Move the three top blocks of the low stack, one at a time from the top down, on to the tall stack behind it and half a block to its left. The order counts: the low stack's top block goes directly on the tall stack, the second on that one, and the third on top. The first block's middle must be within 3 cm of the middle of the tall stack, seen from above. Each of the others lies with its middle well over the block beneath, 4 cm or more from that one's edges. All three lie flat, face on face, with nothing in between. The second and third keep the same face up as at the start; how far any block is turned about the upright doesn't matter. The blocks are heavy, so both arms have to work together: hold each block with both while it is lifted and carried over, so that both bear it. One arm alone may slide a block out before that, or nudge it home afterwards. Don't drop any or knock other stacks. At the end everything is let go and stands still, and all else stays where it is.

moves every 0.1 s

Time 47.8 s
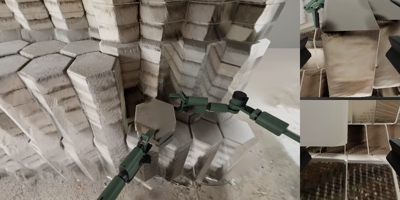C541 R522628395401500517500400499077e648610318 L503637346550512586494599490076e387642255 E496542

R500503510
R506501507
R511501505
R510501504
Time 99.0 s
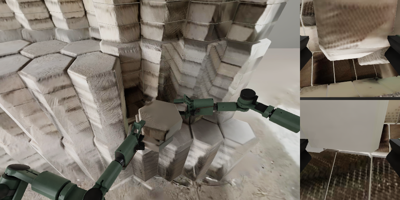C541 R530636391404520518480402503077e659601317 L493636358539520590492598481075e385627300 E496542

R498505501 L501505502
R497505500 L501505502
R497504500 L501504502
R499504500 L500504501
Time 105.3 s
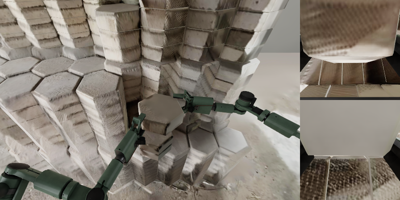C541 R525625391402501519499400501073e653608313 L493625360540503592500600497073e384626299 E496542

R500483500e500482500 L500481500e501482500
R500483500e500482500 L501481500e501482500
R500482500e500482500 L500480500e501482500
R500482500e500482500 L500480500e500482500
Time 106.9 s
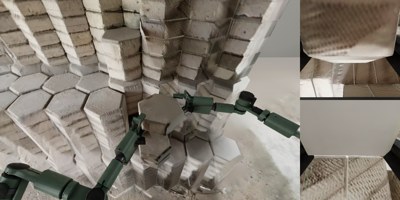C542 R527627389402501520499400501073e654610310 L494627359541503591500600497073e384628300 E496542

R500482500e501482500 L500481500e500482500
R500482500e501482499 L500481500e501482500
R501483500e500482499 L500481500e500482500
R500482500e500482499 L500480500e501482500
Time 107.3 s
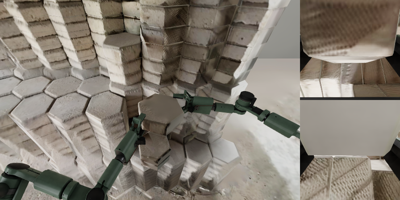C542 R526628390402501519499400501073e654611311 L493628359540503591500600497073e384629300 E496542

R500482500e500482500 L500480500e501482500
R500483500e501482500 L500481500e501482500
R500482500e500482500 L500481500e501482500
R500482500e500482499 L500481500e500482500
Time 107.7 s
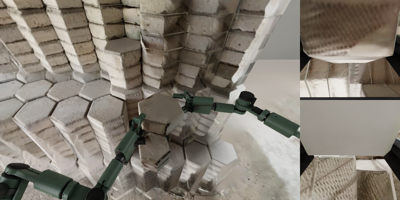C542 R527626390402501518499400501073e655610313 L494626359539503592500600497073e385627298 E496542

R500484500e500483499 L500482500e500483500
R500491500e501490500 L500489500e501490500
R500497500e501496500 L500496500e500497500
Re501499499 Le501499500
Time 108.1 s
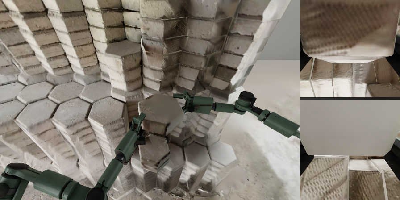C541 R525627392402501519499400501073e653610315 L493627361540503592499600497073e384628301 E496542

Re501500499 Le501499500
Re501499499 Le500499500
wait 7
L500498500
hold
hold
L501498500
hold
hold
R500493499 L499492500
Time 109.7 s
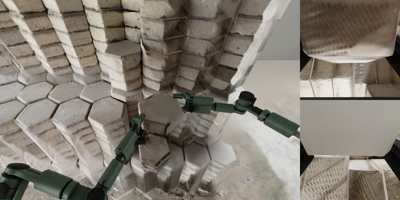C541 R525627392402501519499400501073e653610315 L493627361540503592500600497073e384628301 E496542

R500487499500499500490 L499486500500502500490
R500485500 L499484501
R499485499500498500490 L499485501501502500490
R499485499 L499485500
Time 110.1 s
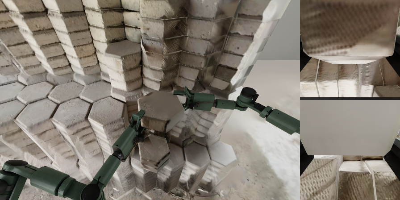C541 R525621392401501517499400501073e655607316 L492621361542502591500600497073e382626303 E496542

R499490500 L499489501
R498492499 L495491502500502501490
R496491497 L491491504500503500490
R495490497 L490489505501503500490
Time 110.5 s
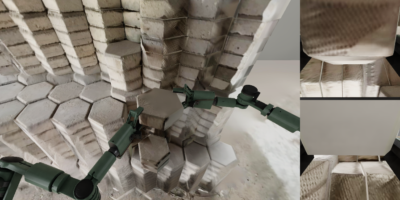C541 R524618391401501517499400501073e656606317 L490618362546503589499600498073e377624305 E496542

R495491497 L490490504
R495491497 L489490505500502500490e482495498
R495491497 L489491505e480495497
R494491496 L488492505500502500490
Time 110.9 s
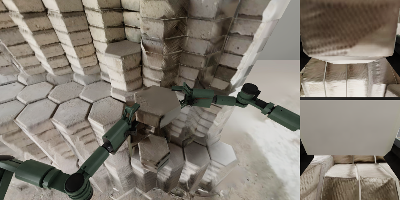C541 R522615391401501517499400501073e656604318 L487614363549503587498600498073e370622305 E496542

R494492496 L488491506500503500490
R494492496 L488491507
R494491496 L488491507500502499490e481493497
R494491495 L487491506e479493495
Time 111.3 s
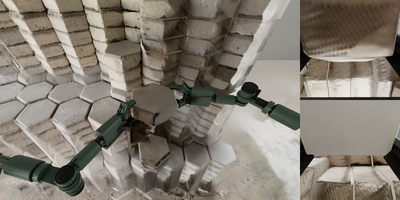C541 R519612390402501517499400500073e657603319 L482611366552503585497600499073e362618306 E496542

R494491495 L487492506499502499490
R496494496 L491494505
R495494497 L491493505499501498490
R493492496499501500490 L489492506499502498490
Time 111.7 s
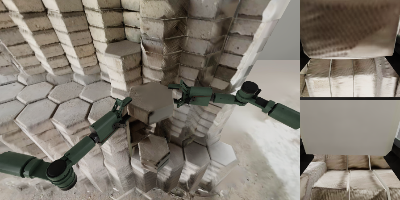C541 R517609388402502518499400500073e657602320 L478609367555503583497600499073e355614306 E496542

R493490496 L488491506e481492494
R494491496 L488491507499502498490e482493493
R493491496 L488492507499503498490
R493491495 L488491507
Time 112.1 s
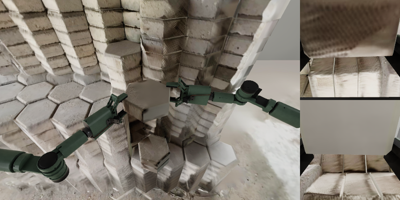C541 R515606387402502518498400500073e657600321 L474606370559503581496600499073e347610305 E496542

R495493497 L491493505499501498490
R495493497 L491493505498502498490
R493492496 L489491506498502498490e485491493
R492490495 L488490507499502498490e485493492
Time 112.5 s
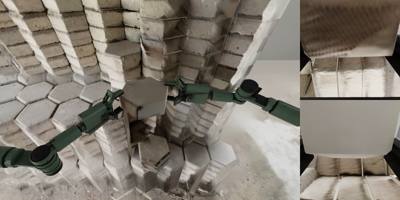C541 R512603385402501518499400500073e657598323 L470603372561503579496600500073e341605303 E496542

R492490496500501500490 L488492507499502498490
R492491496 L488492507498502498490
R492490495 L488491507498502498490
R495493497 L492493506
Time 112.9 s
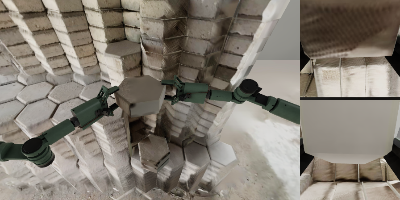C541 R509600383402502518498400500073e657595325 L466600374564503577496600499073e334600302 E496542

R495493497e498500501 L492493506499501498490e492496495
R493491496e497498503 L490491507499501497490e489493493
R491490496 L489490507498502497490
R491490496499501501490 L489490507498502498490
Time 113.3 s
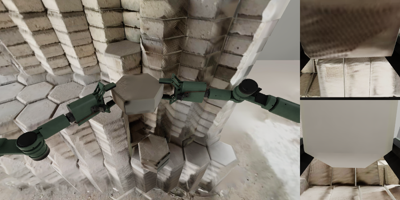C541 R506597381402502519498400500073e656594327 L462597377566503575496600500073e330596300 E496542

R492490496 L489489507498502498490
R492490496 L489490507498502497490
R492488498 L491488507498501497490e492493494
R494486499499501500490 L492486506498500497490
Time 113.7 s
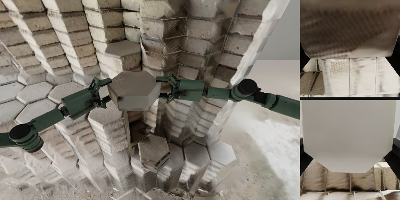C541 R502594380402502519498400500073e656589330 L459593379569503573496600500073e325591298 E496542

R494485500500502500490 L492486505498501497490
R494484500e498486508 L493486504498501498490
R494484500500501500490e498483509 L493485505498500498490
R494485500501502500490 L493485506498500497490
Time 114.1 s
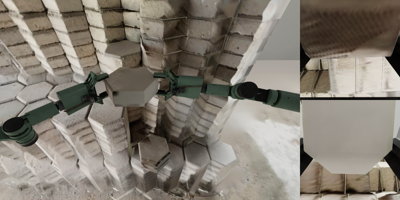C541 R500589379402502521498400502073e655581334 L456589381570503572496600500073e323587298 E496542

R496489500 L495490504
R497488501 L495489503
R495486500500502501490 L494486504498501498490
R494484500500503500490e494472503 L494484504498501498490e499485486
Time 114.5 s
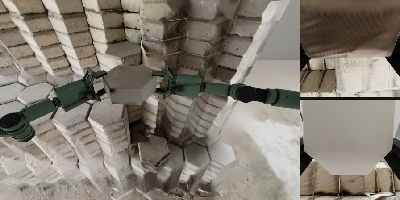C541 R498586379402501521499400501073e654578336 L454586382571503571495600501073e321585297 E496542

R495483500500501501490e495477502 L494484504497500497490e499486489
R497488500e497486501 L495490503497500496490e499490494
R499494501 L497495502497500497490
R500497502 L498498502497499497490
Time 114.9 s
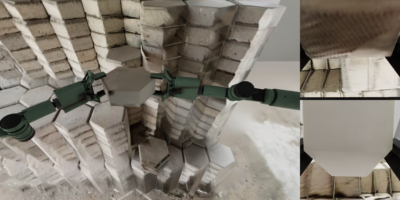C541 R495588375402501522499400501073e651578331 L452588379572503569495600501073e318586292 E496542

R500497501 L499498502497499496490
R500497501 L499498502497499497490
R500497502 L498498502497499497490
R500497502 L498497502497500497490
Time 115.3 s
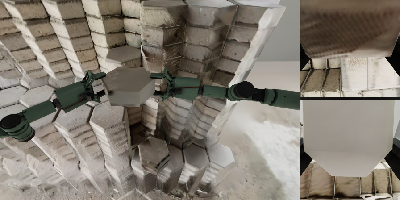C541 R495588374402501522499400501073e651578331 L451588379572503570495600501073e318586292 E496542

R500497501 L499498501497500497490
R500497502 L499498501497499496490e501503499
R500497501 L499497502498499496490
R500497501 L499497501497500497490
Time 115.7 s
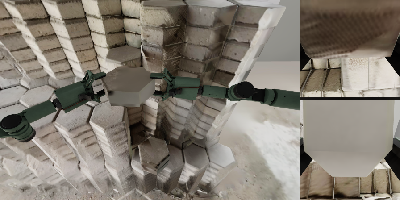C541 R495588374402501522499400501073e651578331 L451588379572503570495600501073e318587292 E496542

R500497502 L499498501497500497490
R500498501 L499498501497499496490
R500498501 L498498501497499497490
R501497501 L499497501497500497490
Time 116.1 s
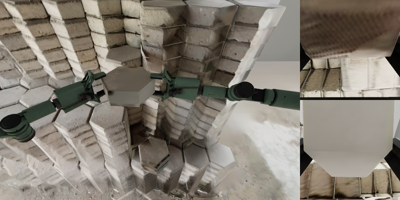C541 R495588374402501522499400501073e651578331 L451588379572503570495600501073e318587292 E496542

R501497501 L499497502497500497490
R500498502 L498498502497499497490
R500498501 L499498501497499496490
R500498501 L499498501497500497490
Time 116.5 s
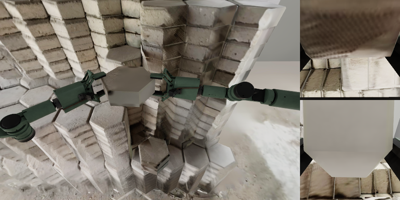C541 R495588374402501522499400501073e651578331 L451588379572503570495600501073e318586292 E496542

R500498501 L499498502497500497490
R500498501 L499497501497499496490
L499498501498499497490
L499499501498500497490
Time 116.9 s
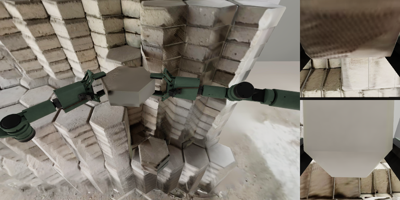C541 R495588374402501522499400501073e651578331 L451588379571502570495600501073e318587292 E496542

L499499500497500497490
L499498501497500497490
L499498501498500498490
hold
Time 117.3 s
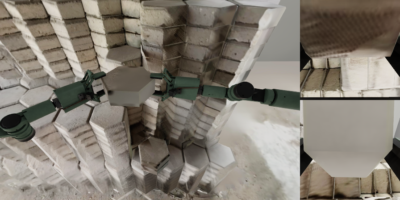C541 R495588374402501522499400501073e651578332 L451588379572503570496600501073e318586292 E496542

hold
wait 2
R498494499 L497493502498500498490
R496488499500499500490 L495488503497500497490
R495486499 L494486504498500497490
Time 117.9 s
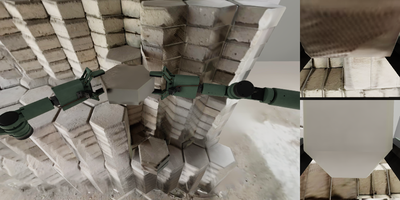C541 R494585375402500521500400501073e650578332 L450585380572503569496600500073e317584292 E496542

R494486498500499499490 L494486504498501497490
R494487498 L494486504497501497490
R495487498501499499490 L493486505498500498490
R495487498 L493486504498500498490
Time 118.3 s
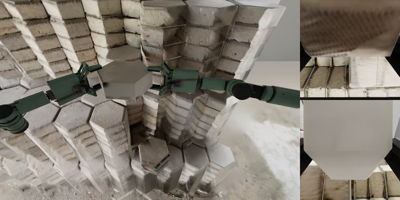C541 R492580375402501519500400503073e648579333 L448580381573503568498600498073e315580292 E496542

R494487498501499499490e492515498 L493486504
R494488498e491517498 L493486505499500498490
R495489498501499499490 L493486505
R494488497501498499490 L493486505498501498490
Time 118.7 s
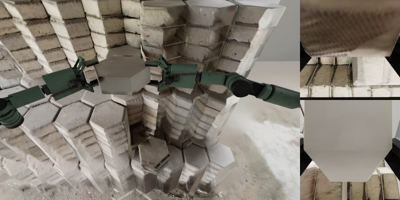C541 R489574375402502518499400503073e645583333 L446575382574502567499600497073e313576292 E496542

R494488498e490510501 L493485505
R494488498501498500490e488516499 L493485505
R494489498 L493486506
R494488498501498499490 L493486506499501499490
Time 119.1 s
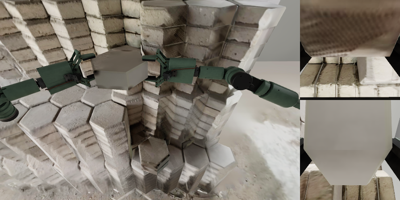C541 R487569374401502516499400503073e641586334 L444569384575502566499600497073e312572292 E496542

R494488497e487509501 L493486505
R494488500e484517499 L493487507
R494491502 L493487510499500499490
R495491502 L494488511
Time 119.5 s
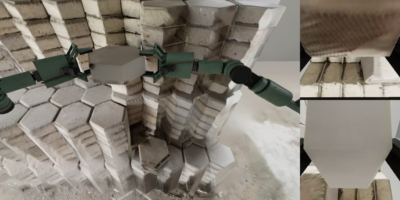C541 R485564375401502515499400503073e636589335 L442564386576503565499600497073e311569292 E496542

R497494501e488512498 L495492507
R497497503501502500490e485520495 L496494509499501498490
R497499507501503500490 L497496514
R497499508501503500490 L497497515499501499490
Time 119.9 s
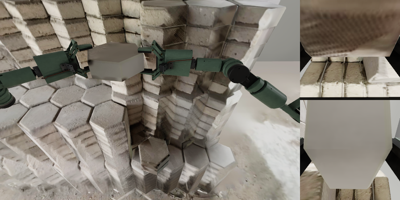C541 R484563378402502518499400503073e631594334 L441563391577502564499600497073e312570293 E496542

R498499506501503500490e486515496 L497496512
R498500507501503499490e483519494 L498497512
R498501508501504499490 L498499515499500498490
R498501509501504500490 L498499515499501498490
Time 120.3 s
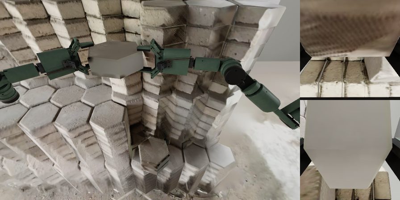C541 R483562381403502523498400503073e626599333 L441563396578502563499600498073e314572296 E496542

R499501510501504500490 L498499514
R499501510501505500490e485514494 L499499515499501499490
R499500510501505500490e482516493 L498498515
R499500510501504500490 L498498514499501499490
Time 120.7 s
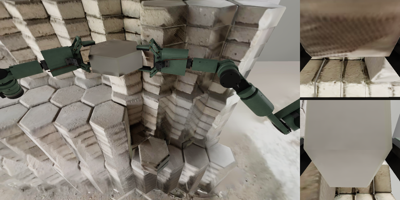C541 R482563385405502530499400503073e620604331 L441564402579502562499600498073e317575299 E496542

R498500510501504500490 L499499515
R498500511501505500490 L499498515499501498490
R499500510501505499490e483510495 L499498514
R499500510500504499490e483510495 L499499514499501499490
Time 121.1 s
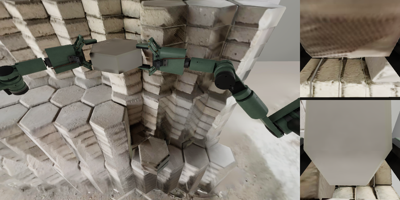C541 R482563390407502536499400503073e615607330 L441564408580502561500600497073e320578302 E496542

R499500511501504500490 L499498514
R499500510501504500490 L499497514500501499490
R498500510501505500490 L499498514500502499490
R499500511501505500490 L499499514
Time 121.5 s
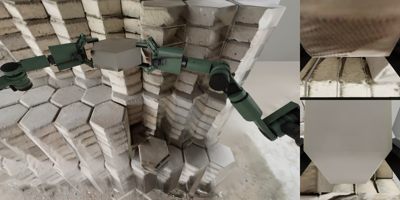C541 R481564395410502543499400503073e610610328 L441565414581502559500600497073e324579305 E496542

R499501510501504499490 L500498514
R499500510501504499490e483507495 L500498514499501499490
R499500510501505499490e480508493 L499498514
R498500510501505499490 L499498514500502499490
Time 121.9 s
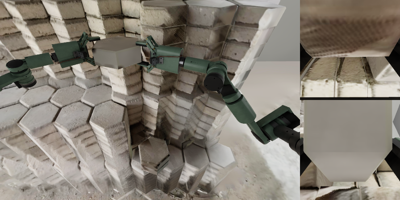C541 R481564399413503549499400504073e603613327 L441566420582502558500600496073e328580309 E496542

R498500510502504499490 L499498514
R499500511502504499490 L500498514
R499500511502505499490 L500497514500501500490
R499500510501505499490e482506493 L499497514
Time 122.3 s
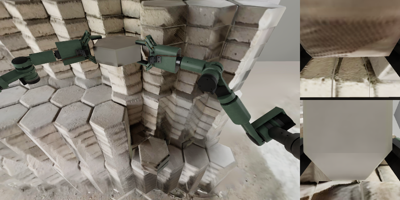C541 R481564404416503554500400504073e598614326 L442566426583502556500600496073e333581313 E496542

R499500510501505499490e482505493 L499497513500502499490
R499500511502505499490 L500498513
R498500510502504499490 L500497514
R499499510502504499490 L500497514500501499490
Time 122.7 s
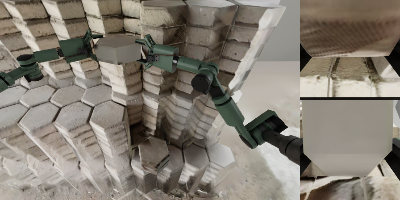C541 R480565409420503560500400504073e592616324 L442567432584502555500600496073e338581317 E496542

R499499510502504499490 L499497513
R499499505501503499490e487503495 L499497507500501499490
R499499505501503499490e486503494 L500496507
R498500507502503499490 L499497510500501500490
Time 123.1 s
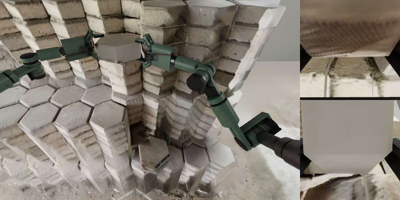C541 R480565412423503564500400505073e586617322 L442567436584502554499600496073e342580320 E496542

R499499507502503499490 L499497509
R499499506502503499490 L500496508501501499490
R499499505502503499490 L499496508
R499499505 L499497507
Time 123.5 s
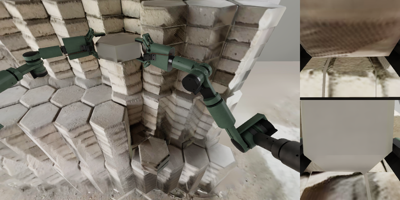C541 R480565415426502567500400504073e583617321 L442567440585502553499600497073e345580323 E496542

R499499503501501499490 L500497505
R500498503501502499490e487501494 L499497505500501499490
R499499503e485502493 L499497505
R499500503501502499490 L499496505
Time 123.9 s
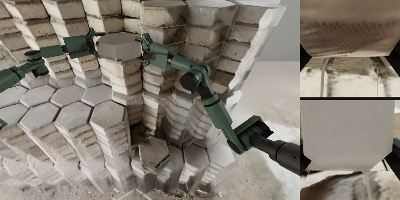C541 R480565417427502569500400504073e579618320 L442567442585502552500600497073e348579324 E496542

R500499503 L499497505
R499499502 L499497504
R499499502501502499490 L499497504
R499499503e490500495 L499497505500501499490
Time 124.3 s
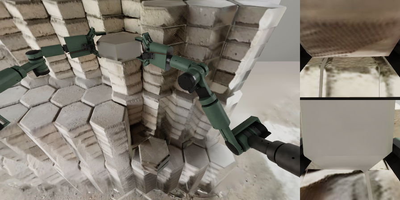C541 R480565418429502571500400504073e577618319 L442567444586502552500600497073e350578326 E496542

R499498503 L499497505
R499499502501501499490 L499497504
R499499502 L498497504
R498499502501502499490 L498497505
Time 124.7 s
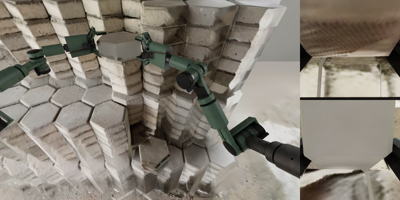C541 R480565420430502572500400504073e575618318 L442567445586502551500600497073e352577327 E496542

R499499502e492500496 L499497505
R499499501 L499497504
L498497502
L498497501
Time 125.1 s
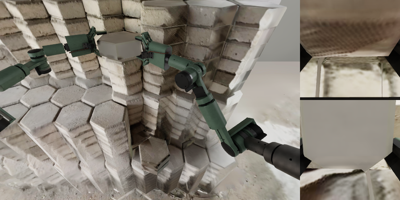C541 R480565421431502573500400503073e573618318 L443567446586502551500600497073e354577328 E496542

L499497501
L498497500
L498497500
L499497501
L499497501
L499498500
L499498500
L499498500
L499498500
L499498500
L499498500
L499498500
L499498500
R500502503 L499501503
